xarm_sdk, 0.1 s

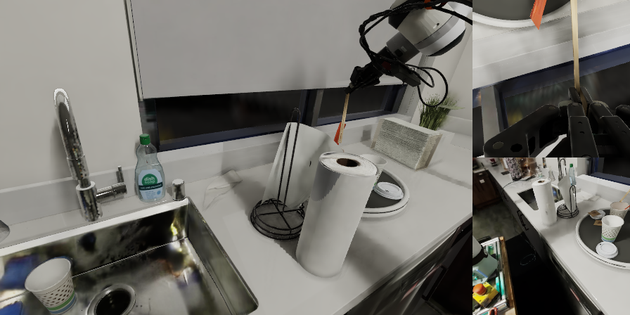R 809 -186 352, 60 24 -77, -2 96 28, 5. Camera 172 538 475, 82 -37 -43, -39 -92 5
arm.set_servo_cartesian([808.8, -186.0, 351.7, 159.6, 35.2, 169.1])
arm.set_gripper_position(49)

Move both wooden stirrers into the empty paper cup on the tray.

arm.set_servo_cartesian([765.5, -194.5, 359.7, 160.9, 37.9, 170.8])
arm.set_gripper_position(5)
